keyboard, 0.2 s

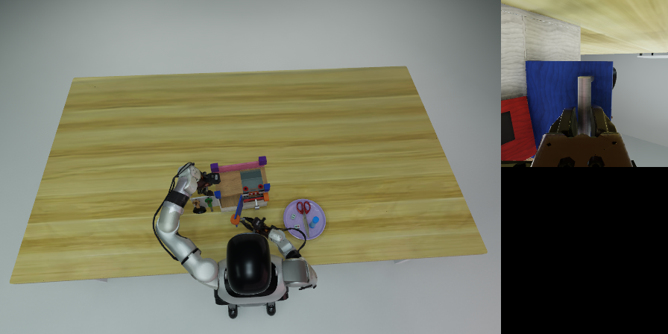R -42 1190 360, -85 18 50, -51 0 -86, 11. L -165 1025 436, 36 93 6, -16 0 99, 38. Camera 1299, -1 89 46, 100 1 0

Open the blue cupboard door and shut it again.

R> a8 s1 x9
